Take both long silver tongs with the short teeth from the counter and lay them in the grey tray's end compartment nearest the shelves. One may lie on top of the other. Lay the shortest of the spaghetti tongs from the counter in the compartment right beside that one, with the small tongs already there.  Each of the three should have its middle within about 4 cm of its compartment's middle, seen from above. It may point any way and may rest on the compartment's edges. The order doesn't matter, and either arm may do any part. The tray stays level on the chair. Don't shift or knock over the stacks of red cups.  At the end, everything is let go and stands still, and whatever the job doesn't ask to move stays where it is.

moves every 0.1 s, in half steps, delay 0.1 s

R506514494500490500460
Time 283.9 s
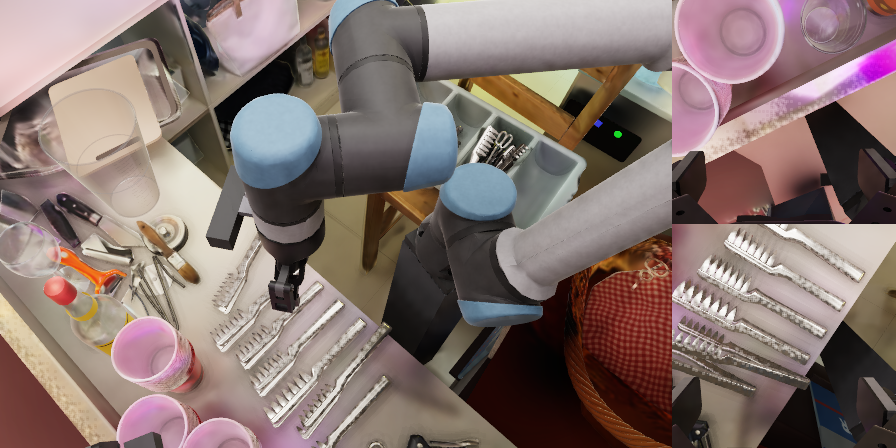C563 R492666322501600499519500598085 L451666250500600499537499407085

R511528491500480500460
R527562477500454500460
R541592467500432500490
R555620457500412500460
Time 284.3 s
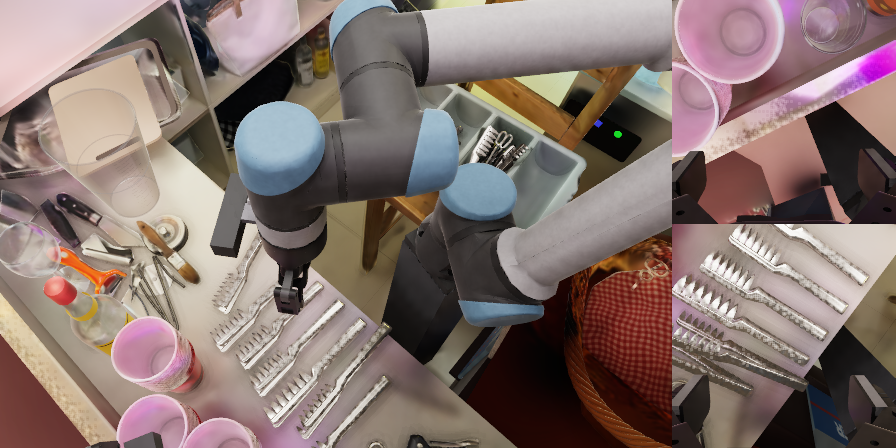C563 R493669320501600499511500599069 L451666250500600499537499407085

R562640450500398500473
R569650447500390500488
R571656444500386500489
R573656445500388500494
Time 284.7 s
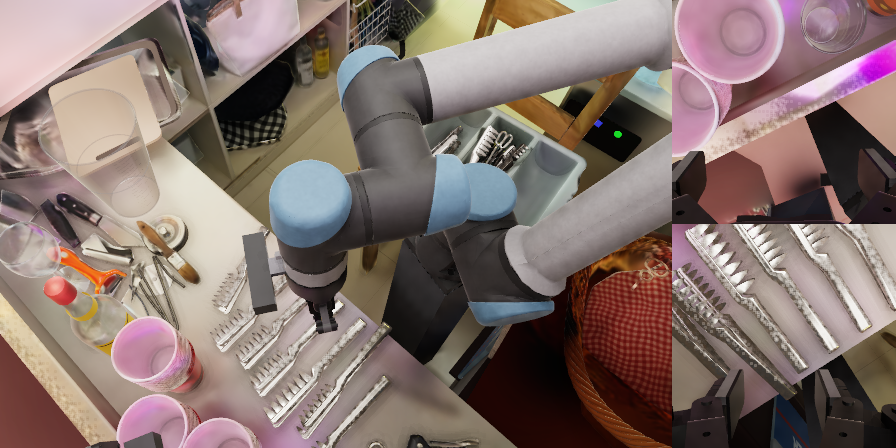C563 R500684315501600500472501596038 L451666250500600499537499407085

R572656447500388500500
R562632455500406500500
R552610465500422500500
R537576477500448500500
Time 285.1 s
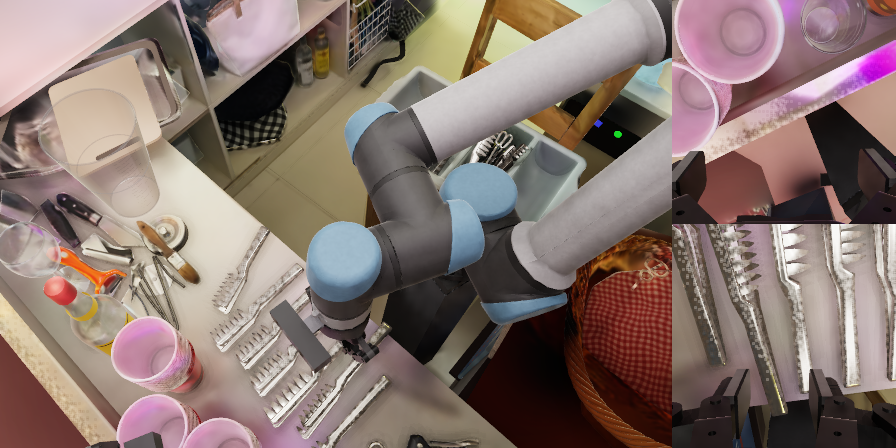C563 R507701308500600500433500574034 L451666250500600499537499407085

R525548488500468500500
R516528494500482500500
R511516498501492498500
R508510498
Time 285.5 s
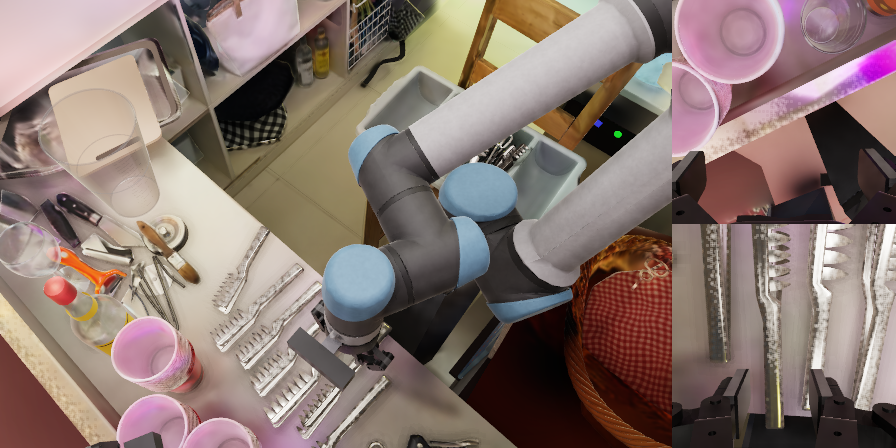C563 R510708306500600499422500562034 L451666250500600499537499407085

R507508500
R506506502
R503504502
hold
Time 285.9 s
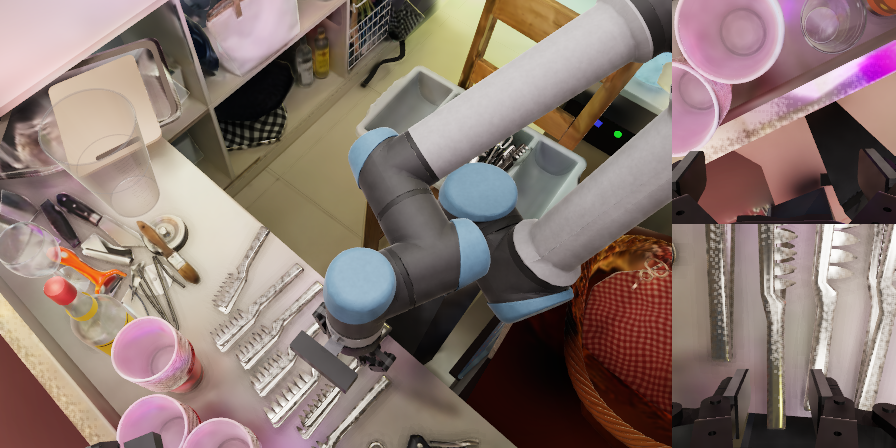C563 R511709306500600500421500561034 L451666250500600499537499407085

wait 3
R501514498
R501530496
R500572493
R499610490499504502500
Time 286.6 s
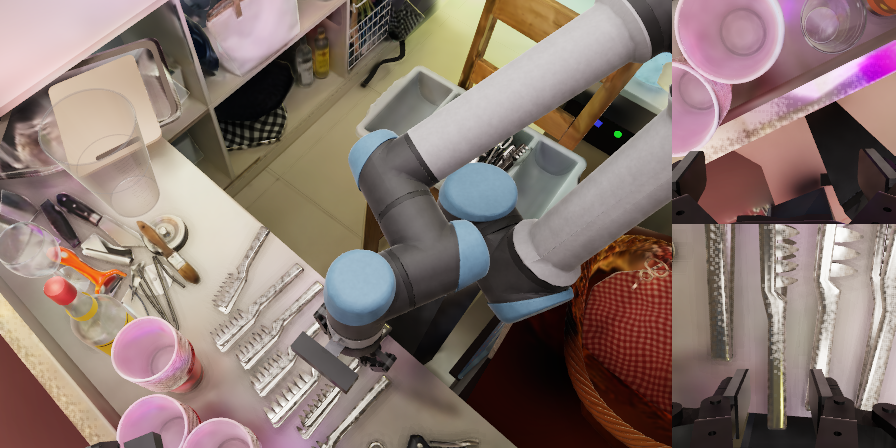C563 R511710306501600500421501561034 L451666250500600499537499407085

R501630491
R502638494
R502616497
R502594497
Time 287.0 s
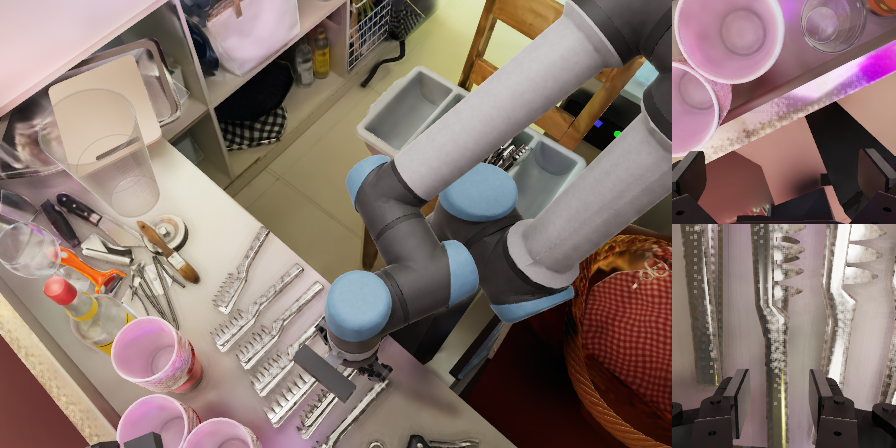C563 R511725305500600500422500562034 L451666250500600499537499407085

R501562498
R501538498
R501520498500500500466
R501510498500500500466
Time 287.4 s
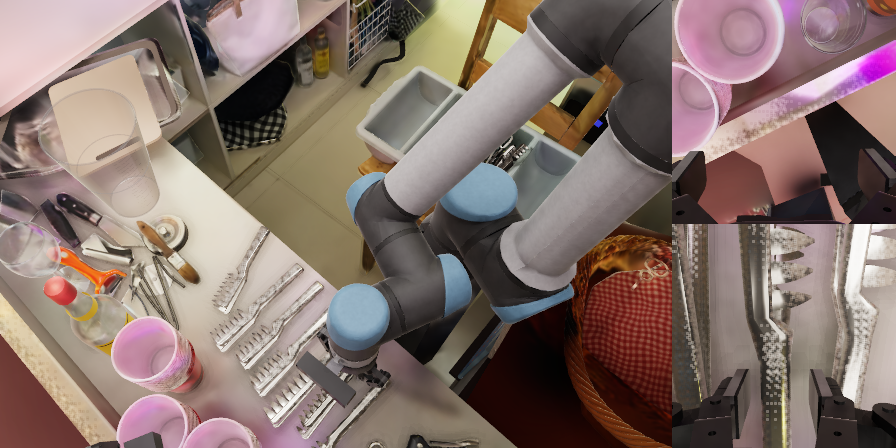C563 R511733305500600500422500562034 L451666250500600499537499407085

R499506497500500500466
hold
R499502497500500500475
R498500499500500500481
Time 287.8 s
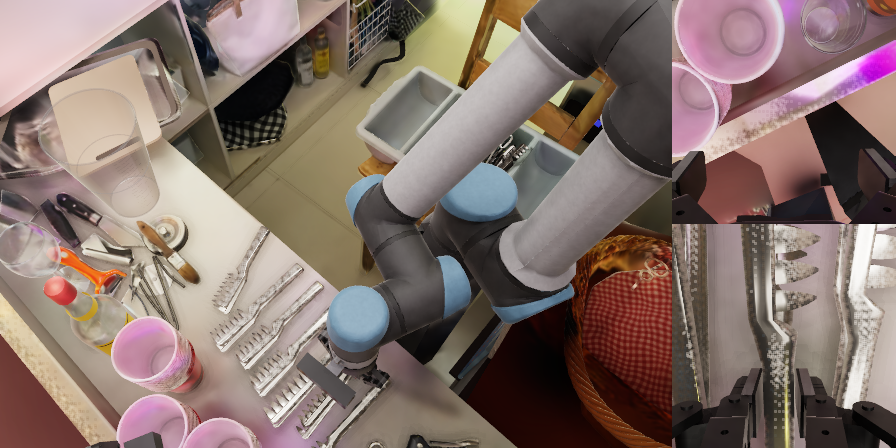C563 R511735305500600500422500562019 L451666250500600499537499407085

R500498500500500500481
R500498500500500500481
hold
R500480500
R500462500
R506420509
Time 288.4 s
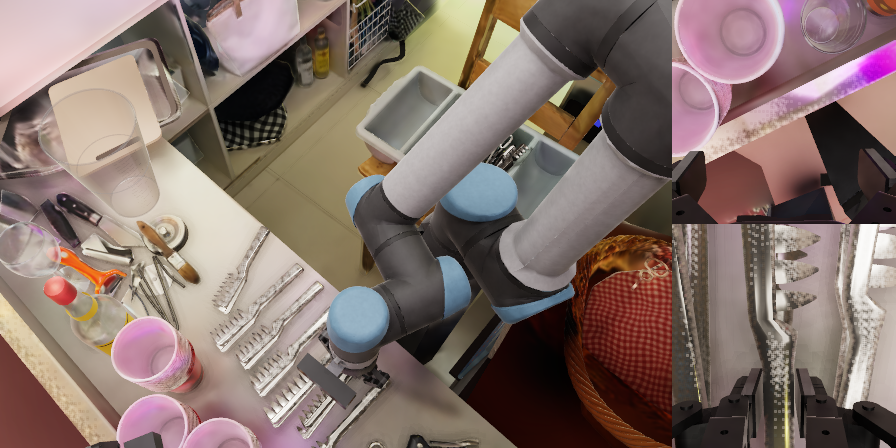C563 R511734305501600500422500562019 L451666250500600499537499407085

R512382518
R509348540
R503324560
R455346585
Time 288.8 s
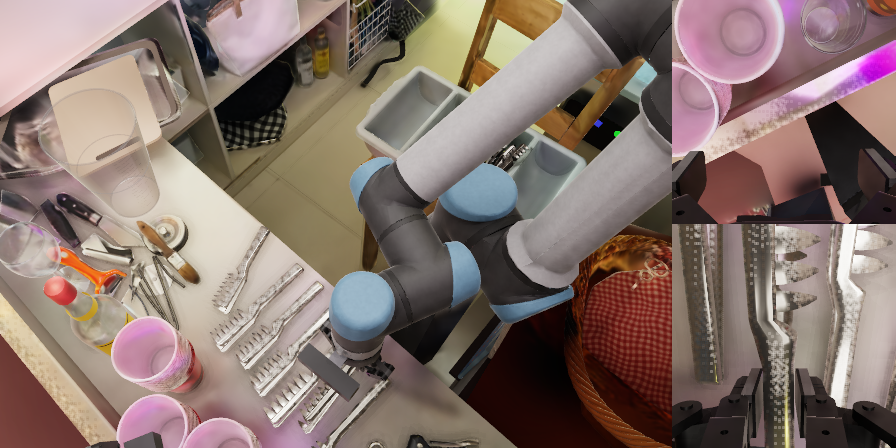C563 R512722306501600500422501562019 L451666250500600499537499407085

R411378604
R382422630
R364456652
R375482679
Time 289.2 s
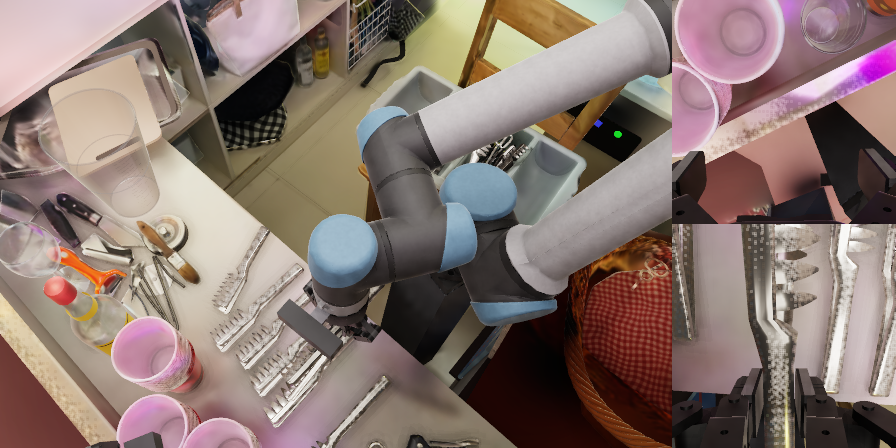C563 R504707318501600500422501562019 L451666250500600499537499407085

R392498697
R415508713498500503490
R435514723497500505490
R463522728494500506490
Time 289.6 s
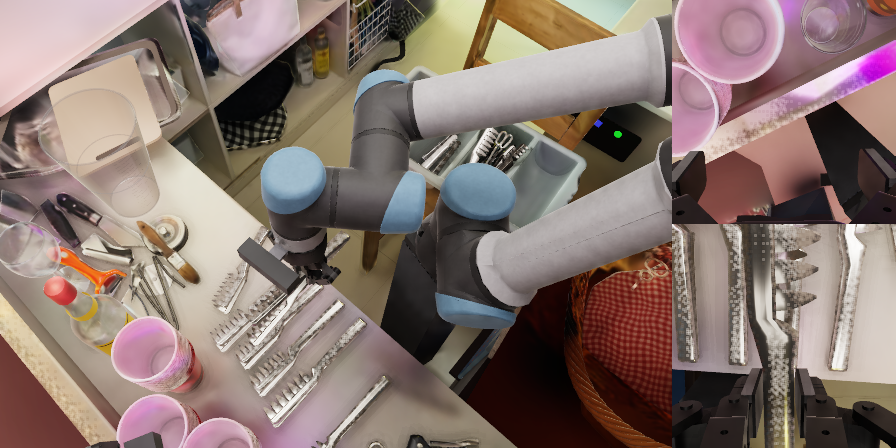C563 R491706340500600500422501562019 L451666250500600499537499407085

R485528731493500507490
R514536728489500509490
R533542724488500511490
R553550719488500511490
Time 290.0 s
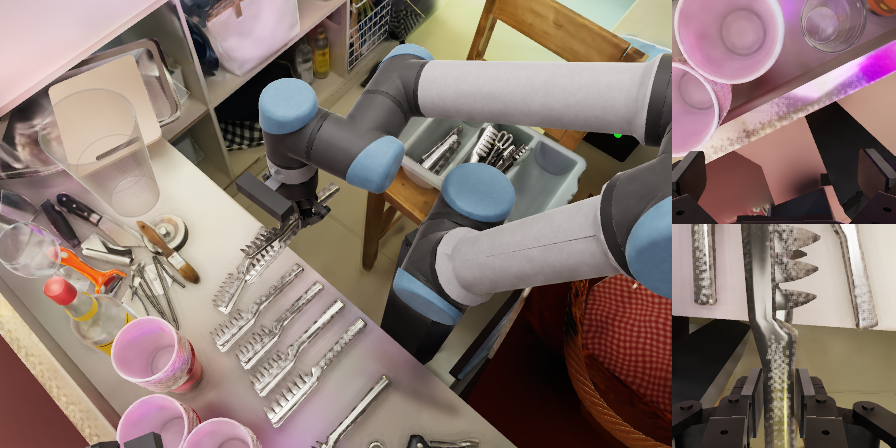C563 R487709367498600496422501562019 L451666250500600499537499407085

R568554714487500513490
R582558709487500513490
R592562704484500513490
R602566700484500513490
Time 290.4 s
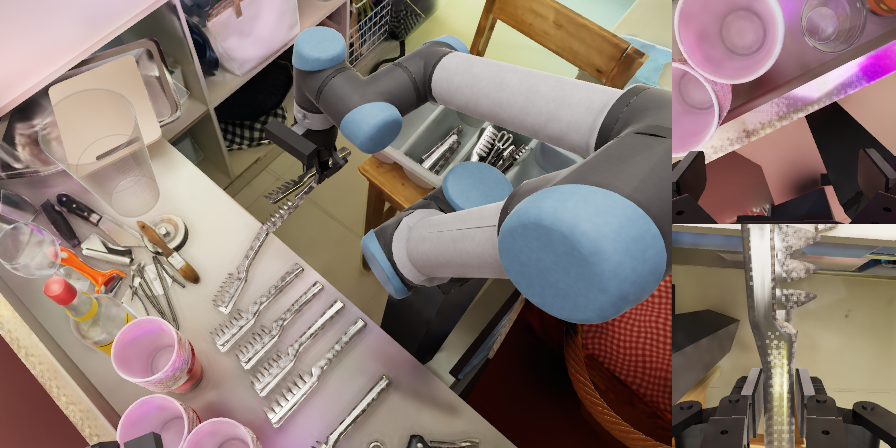C563 R494715393494599491421501562019 L451666250500600499537499407085

R610568696484500513490
R616570690484500513490
R620570688486500514490
R624570689487500513490
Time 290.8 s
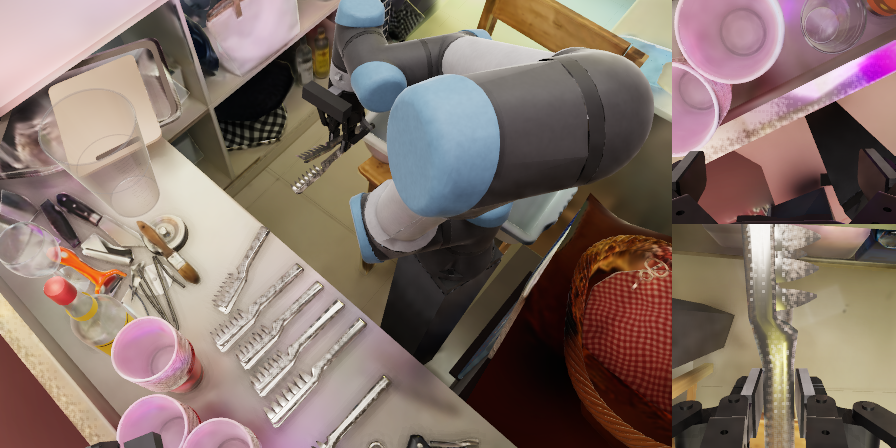C563 R506723417489598484421501562019 L451666250500600499537499407085

R625570687489502512490
R628572687491502511490
R631572686492502509490
R631574686493500507490
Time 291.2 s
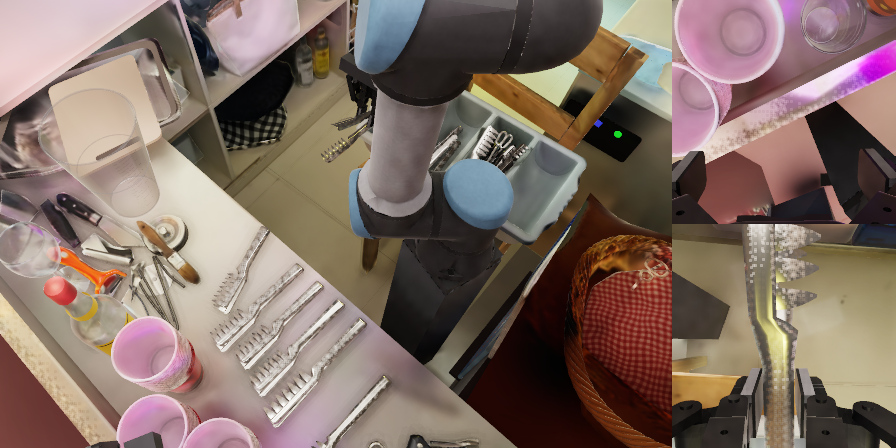C563 R521732439484596478421501562019 L451666250500600499537499407085

R631574686494500506490
R626572678495500504490
R620568669
R601558640
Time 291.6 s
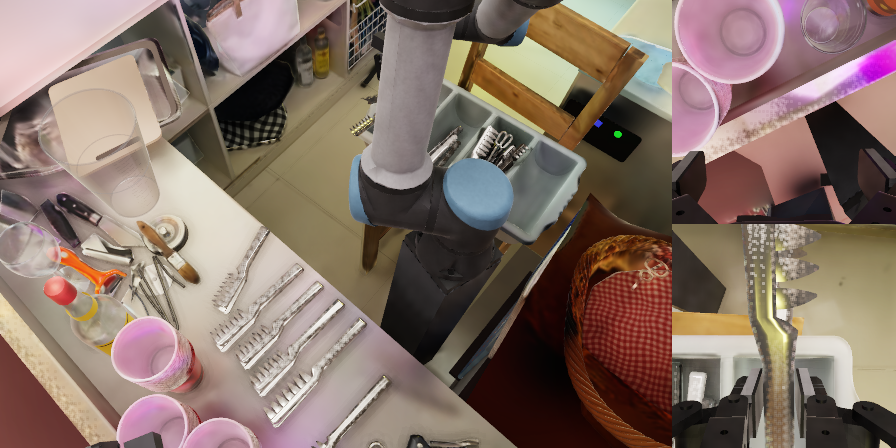C563 R535740461481595475421501562019 L451666250500600499537499407085

R581546612
R556532574
R537520546
R521510526
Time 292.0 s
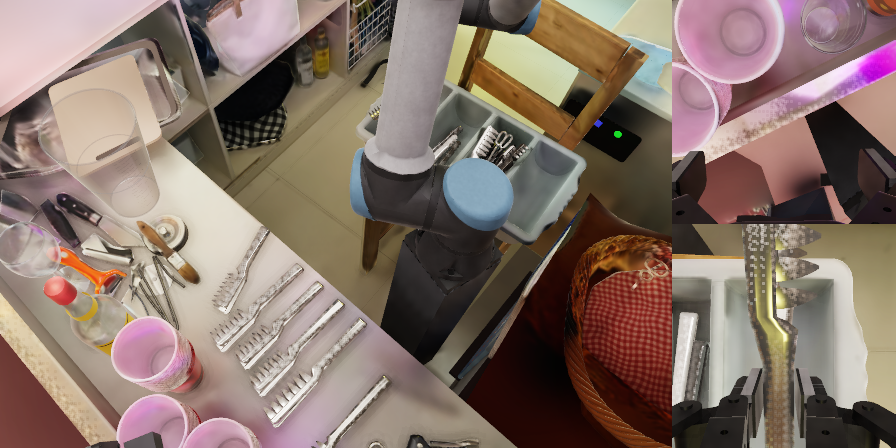C563 R545746475481595475422501562019 L451666250500600499537499407085

R513506513
R507502507
R507502504
R505500503
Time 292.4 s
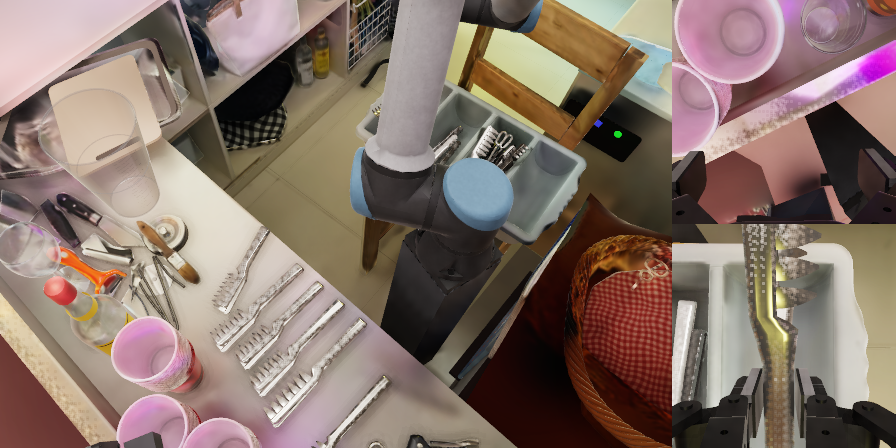C563 R547747477481595475422501562019 L451666250500600499537499407085

R503500502
hold
hold
hold
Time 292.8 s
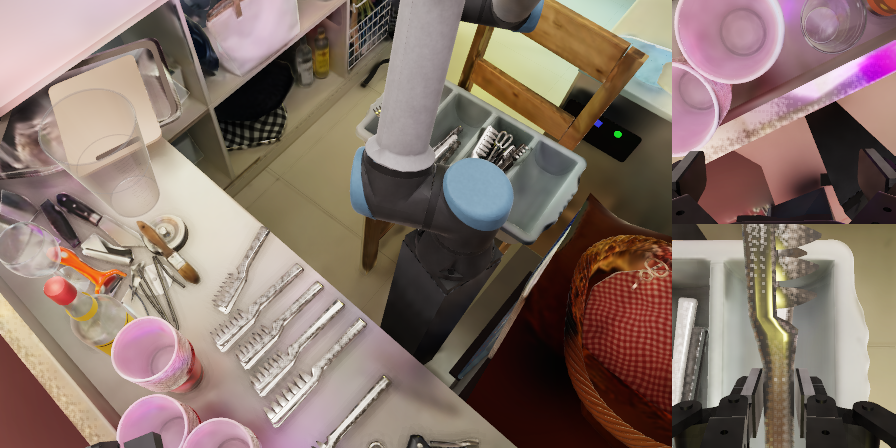C563 R548747477481595475422501562019 L451666250500600499537499407085

hold
R502512501
R504522505
R511552512
R517578521
R523604527
R527620532
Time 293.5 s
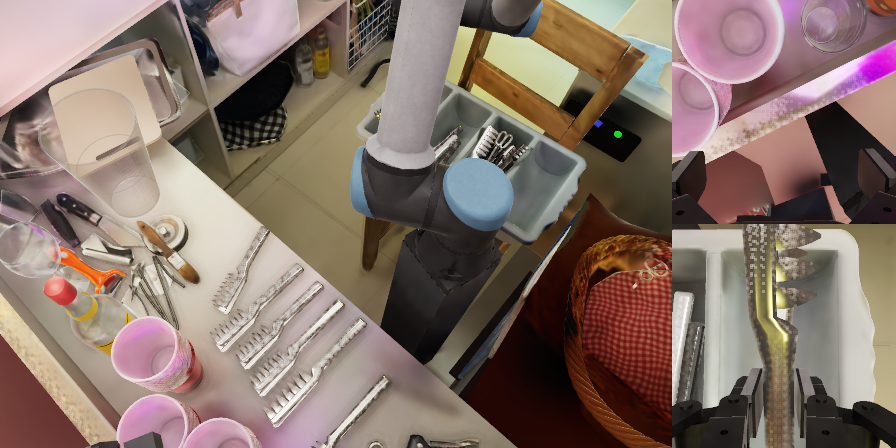C563 R549752479481595475422501562019 L451666250500600499537499407085

R528626533
R528628533
R524610528
R520590523
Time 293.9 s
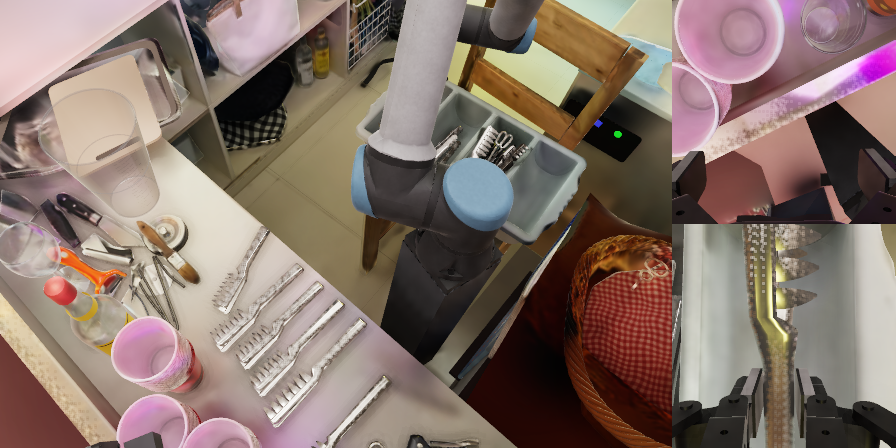C563 R552766482481595475422501562019 L451666250500600499537499407085

R511576512509500494490
R502566501519500486490
R494560494528500480490
R489558488533500476490
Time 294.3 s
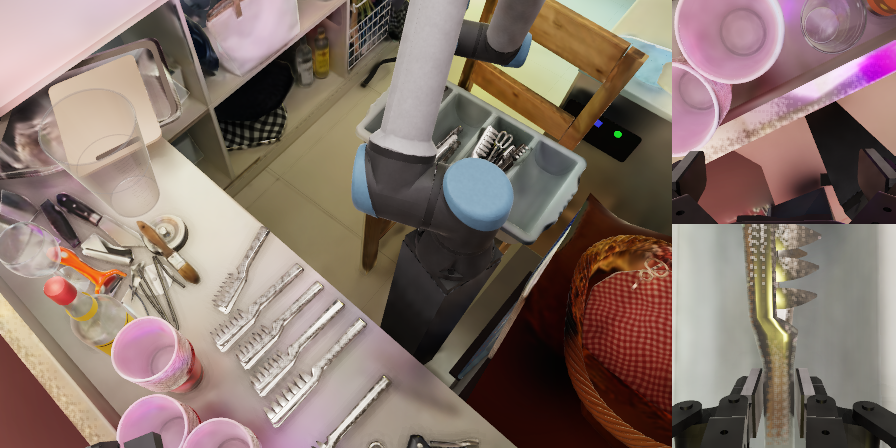C563 R554776484483596478422500562019 L451666250500600499537499407085

R487548487530500477490
R487540487526500479490
R491526489517500485490
R491516492511500491490
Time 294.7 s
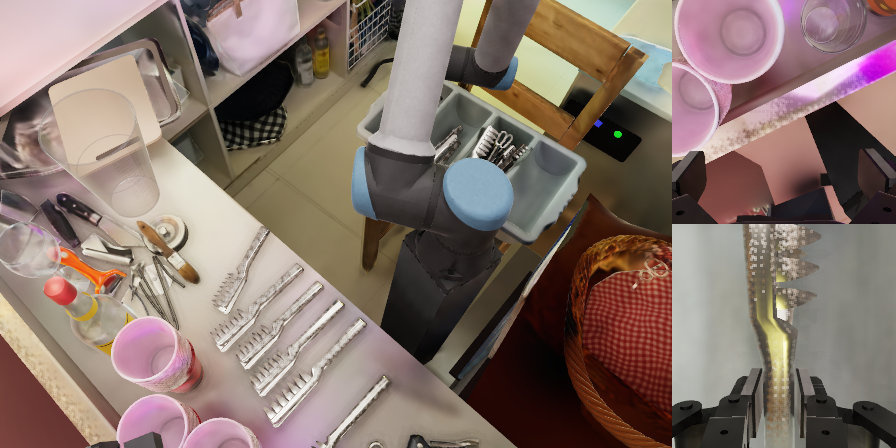C563 R553783484492599490422500562019 L451666250500600499537499407085

R493508493506500494490
R494504494
R494502494
R496502495
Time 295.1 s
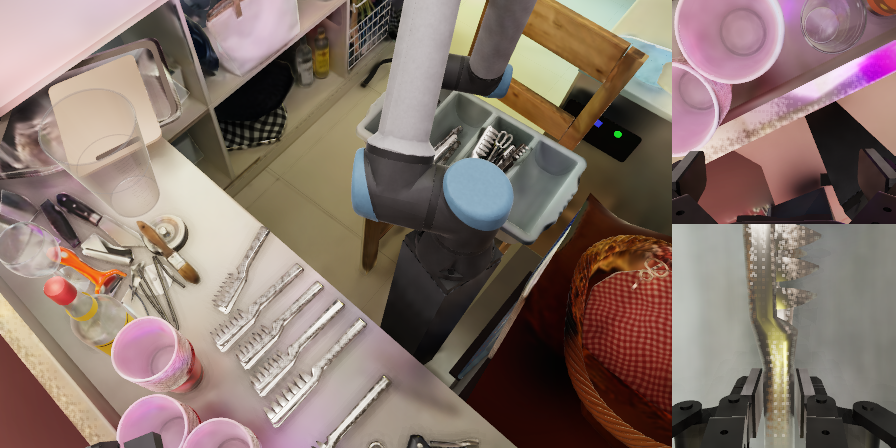C563 R553784483495600494422500562019 L451666250500600499537499407085

R496502495
R497502498
hold
hold
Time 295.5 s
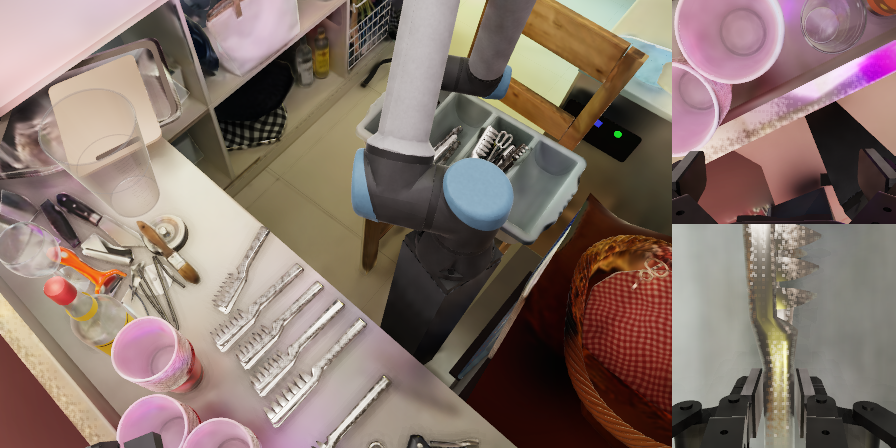C563 R552784483496600494422500562019 L451666250500600499537499407085

R498500499500500500514
R500498500500500500509
R500498500500500500509
R500498500500500500509
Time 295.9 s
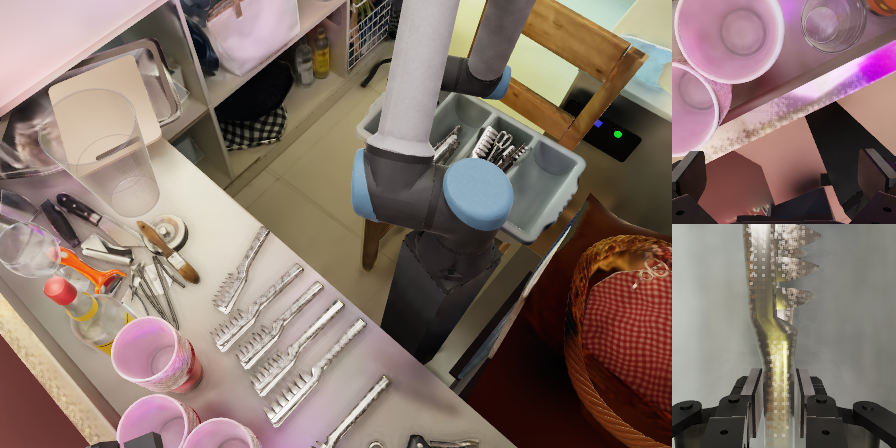C563 R552784483496600494422500562019 L451666250500600499537499407085

R500498500500500500509
hold
hold
hold
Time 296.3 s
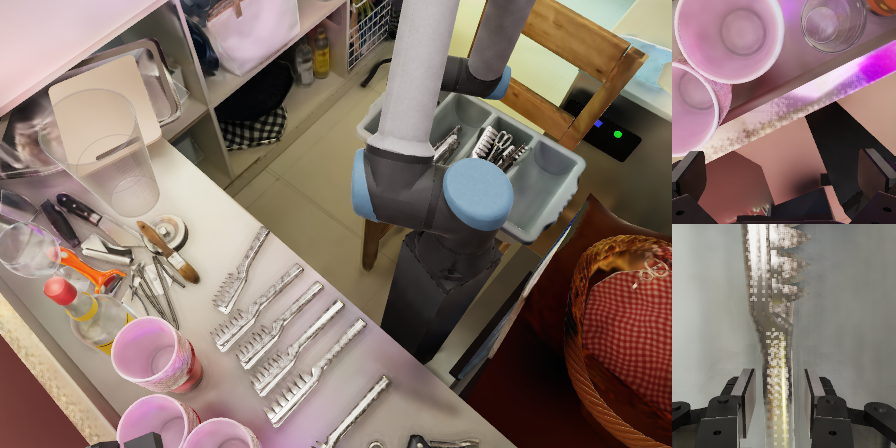C563 R552784482496600494422501562028 L451666250500600499537499407085

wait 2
R502480501
R502462501
R502418501
R500380500
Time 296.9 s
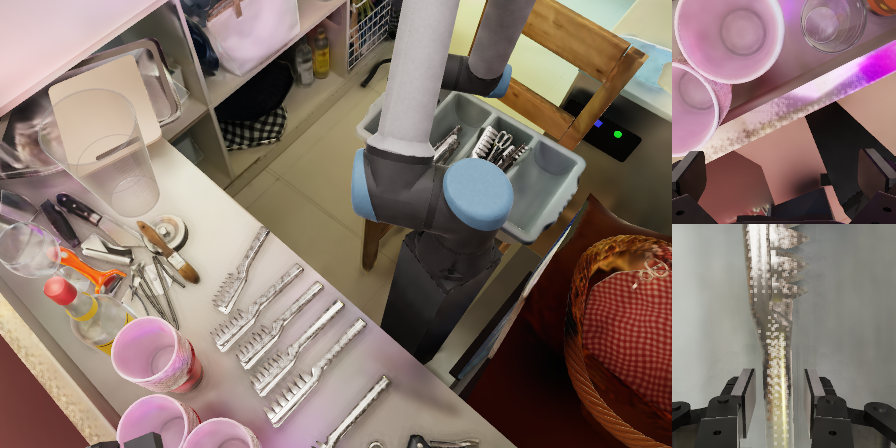C563 R552782482496600494422500562028 L451666250500600499537499407085

R493340488500500500506
R486310478500500500506
R463306447500500500506
R445312417500500500506
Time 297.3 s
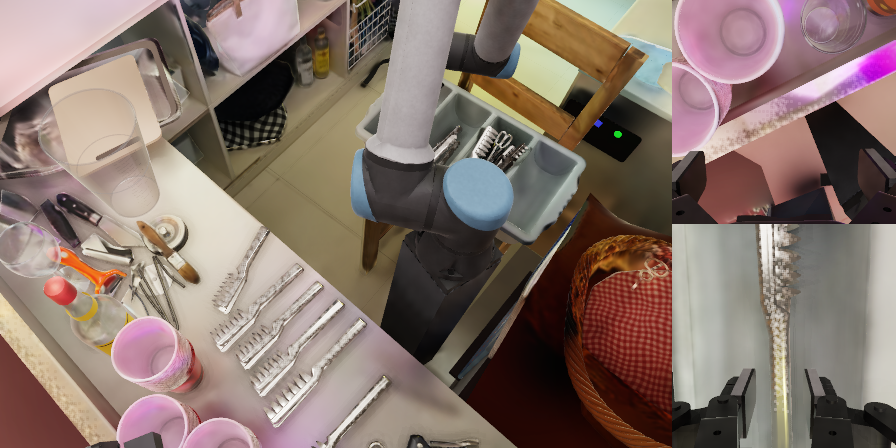C563 R551765482496600494422500562029 L451666250500600499537499407085

R420342382
R402370355500502500500
R387400335
R379418325501504498500
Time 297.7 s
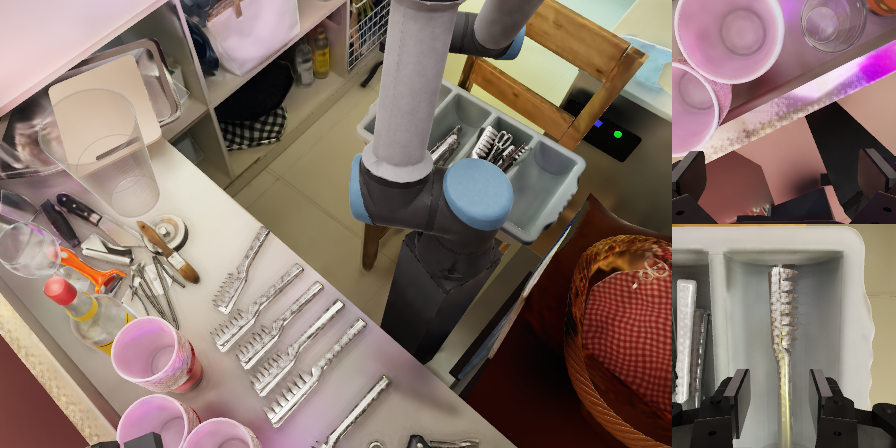C563 R543744470496600494422500562034 L451666250500600499537499407085

R374432317
R374438315
R373440312503504499500
R373442312
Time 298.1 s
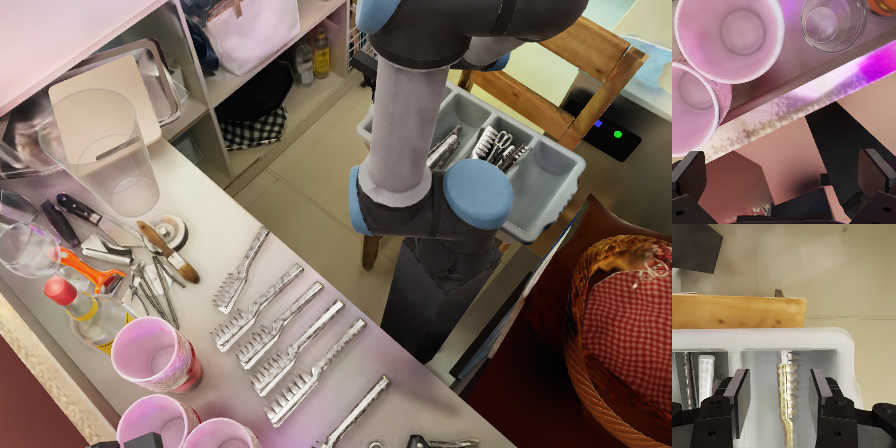C563 R528735448497600495423501563034 L451666250500600499537499407085

R374442310503504499500
R375442308
R379444306501504498500
R383444304501504498500
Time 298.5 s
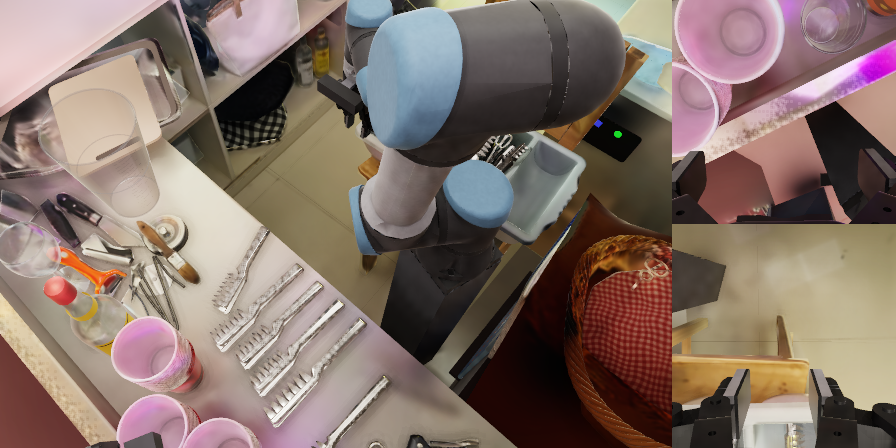C563 R512727426497600496424500564034 L451666250500600499537499407085

R387444302502506497500
R391444300502506497500
R400446296502506497500
R407444294
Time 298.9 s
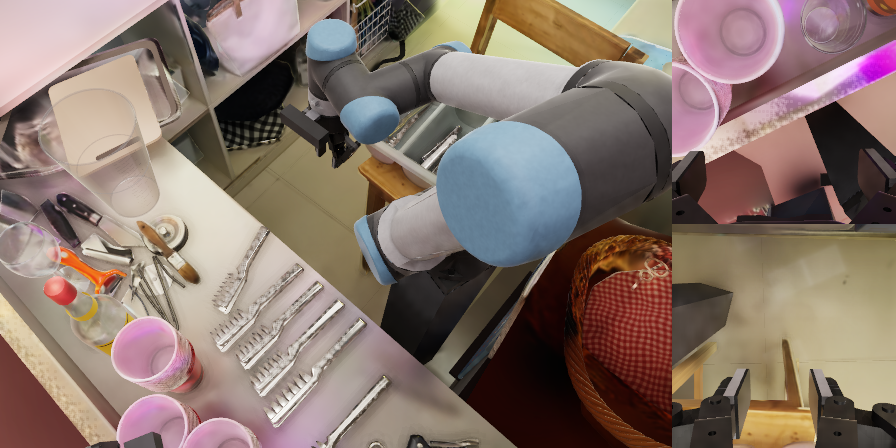C563 R498721403498600497425501566034 L451666250500600499537499407085

R429450286
R449454281503504499500
R477462275
R501468272504504498500
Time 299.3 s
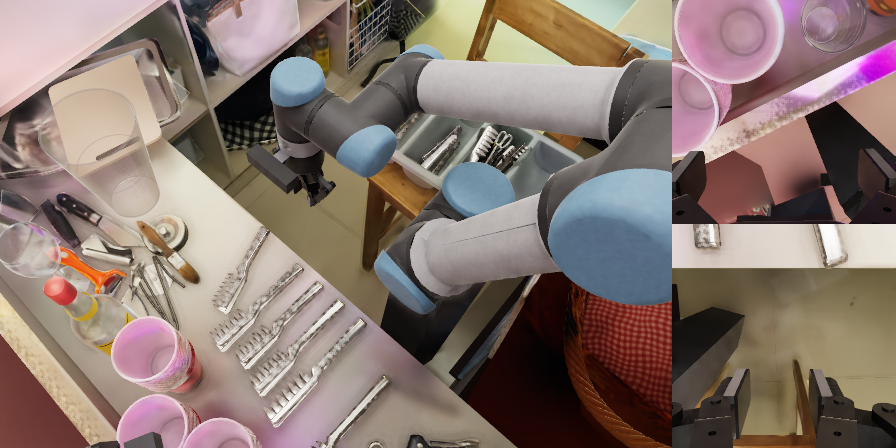C563 R488715377499600498426501567034 L451666250500600499537499407085

R523476272
R537482272
R547486274503504499500
R555488274
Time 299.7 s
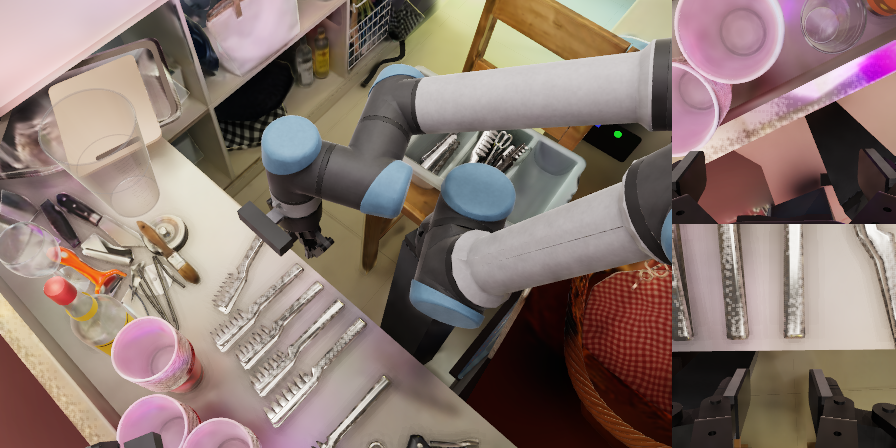C563 R490712349500600499427501568034 L451666250500600499537499407085

R561490276
R564494275
R568496276
R570496277501502498500
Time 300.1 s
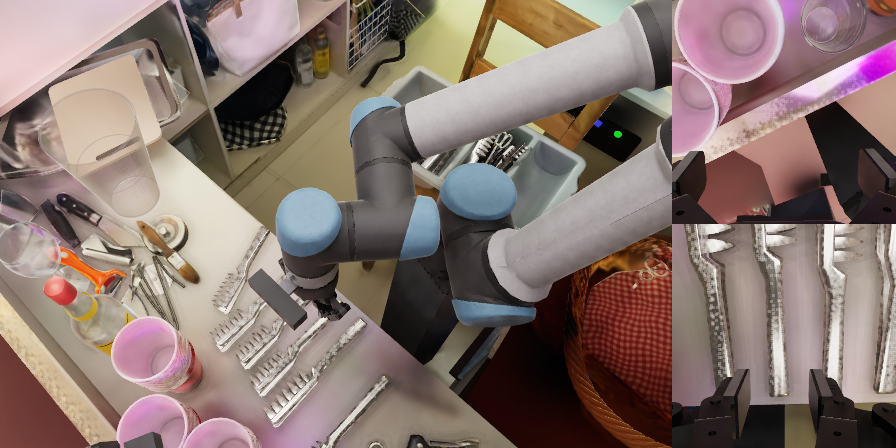C563 R497711322500600499428500569034 L451666250500600499537499407085

R569498286
R566498294
R554500329
R545500361
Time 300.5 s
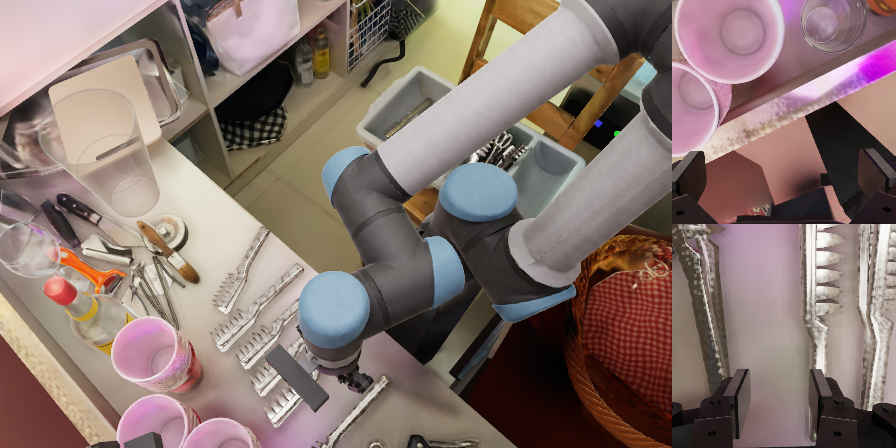C563 R505711297501600500428500570034 L451666250500600499537499407085

R529500406
R516500443
R507500468
R501500484
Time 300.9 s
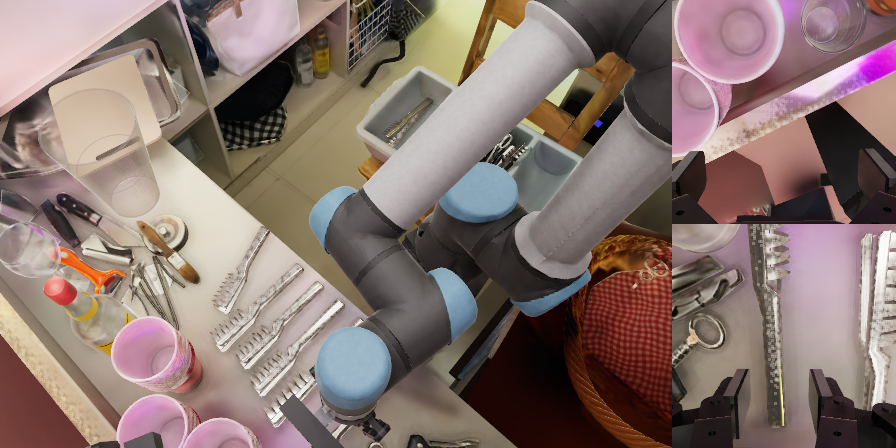C563 R509711284501600500428500570034 L451666250500600499537499407085

R498500492
R497500493
R496500495
R497500498
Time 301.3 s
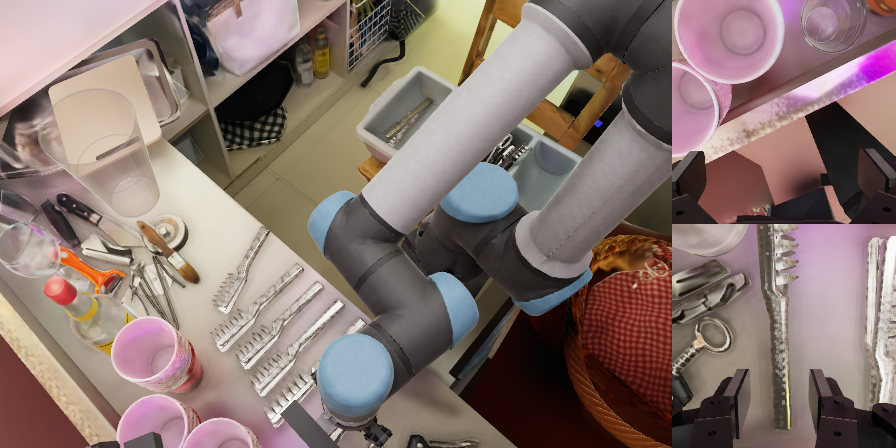C563 R510711283501600500428500570034 L451666250500600499537499407085

hold
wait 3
R500514500
R499528497
R498568496500496500500
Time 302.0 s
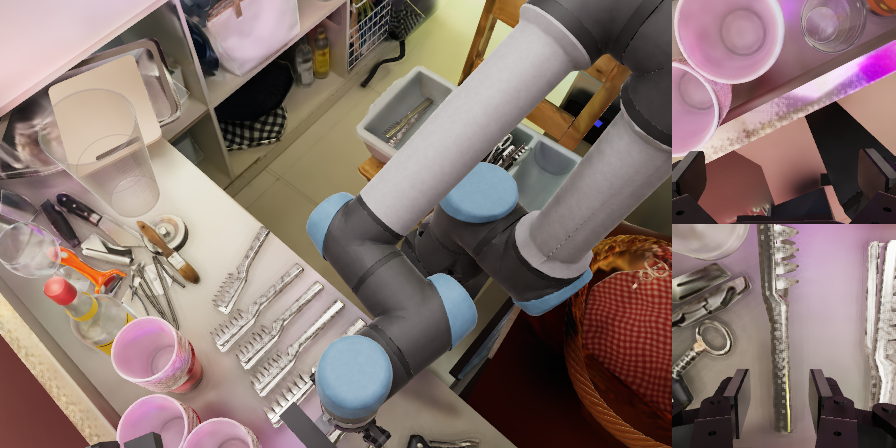C563 R509711282500600500428500570034 L451666250500600499537499407085

R499604494
R501622496
R503630499
R504612501
